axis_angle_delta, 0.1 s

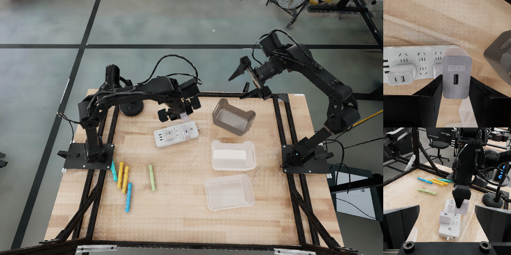R 186 -139 326, -39 86 -34, 89 45 11, 79. L 154 62 159, 12 -24 -96, 28 -92 26, 28. Camera -262 26 923, 43 0 -90, 2 -100 1

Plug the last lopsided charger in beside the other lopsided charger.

right position: 0.0 0.0 0.0; gripper: 8.0
left position: 0.0 0.1 -0.7; rotation: 0.92 0.40 0.00 5.3; gripper: 0.0
